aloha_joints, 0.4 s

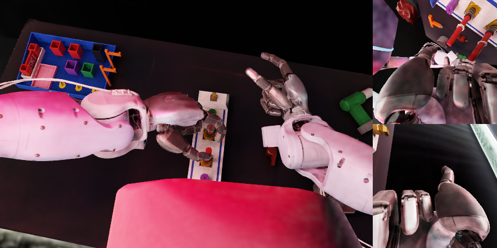R joints 69 -44 -7 86 -1 -32 23, 550 -75 158, 45 89 1, -73 36 58, 94, tips -65 -36 198, -66 -149 200, -28 -75 101, -8 -76 93, 11 -84 84. L joints 114 -43 -49 108 -58 -21 17, 348 7 180, -33 -62 -71, 89 -46 -1, 32, tips -49 74 196, -47 115 195, -28 79 96, -7 80 91, 13 87 82. Camera 172 37 790, 34 4 -94, 13 -99 0
[1.985, -0.744, -0.858, 1.892, -1.012, -0.374, 0.295, 0.33, -0.049, 0.074, 0.196, -0.047, 0.115, 0.195, -0.028, 0.079, 0.096, -0.007, 0.080, 0.091, 0.013, 0.087, 0.082, 1.206, -0.760, -0.127, 1.507, -0.024, -0.563, 0.398, 1.00, -0.065, -0.036, 0.198, -0.066, -0.149, 0.200, -0.028, -0.075, 0.101, -0.008, -0.076, 0.093, 0.011, -0.084, 0.084]

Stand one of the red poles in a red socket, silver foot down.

[1.935, -0.720, -0.863, 1.855, -1.026, -0.408, 0.310, 0.35, -0.049, 0.075, 0.196, -0.047, 0.114, 0.194, -0.028, 0.079, 0.096, -0.007, 0.080, 0.091, 0.013, 0.087, 0.082, 1.206, -0.760, -0.127, 1.507, -0.024, -0.563, 0.398, 1.00, -0.065, -0.036, 0.198, -0.066, -0.149, 0.200, -0.028, -0.075, 0.101, -0.008, -0.076, 0.093, 0.011, -0.084, 0.084]
